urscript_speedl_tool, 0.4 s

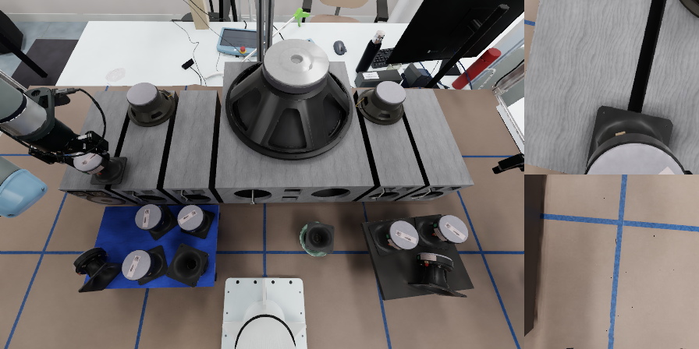R 817 624 284, 3 100 0, 100 -3 7, 88. L -470 524 264, 0 100 0, 96 0 27, 81. Camera 811, 1 92 39, 100 -1 0

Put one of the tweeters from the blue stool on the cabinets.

speedl(in_tool([0.000, 0.000, 0.000, 0.00, 0.00, 0.00]), a=5) # right
rq_move(0) # right
speedl(in_tool([0.002, -0.001, 0.018, 0.00, 0.00, 0.00]), a=5) # left
rq_move(136) # left
